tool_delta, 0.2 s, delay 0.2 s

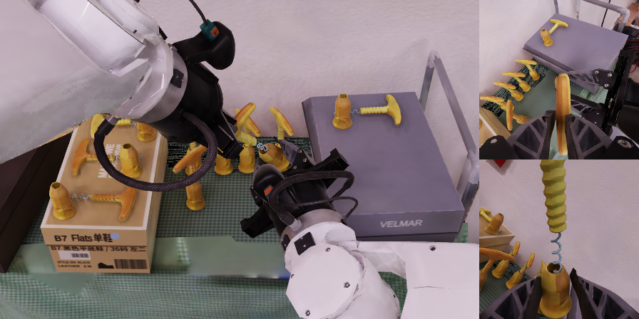R 37 525 545, -25 11 96, 76 -59 27, 30. L -19 439 493, 43 78 46, 61 12 -78, 12. Camera 728, -1 70 72, 100 2 0

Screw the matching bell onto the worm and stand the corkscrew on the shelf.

R500500500500500500470 L500500506500500500488
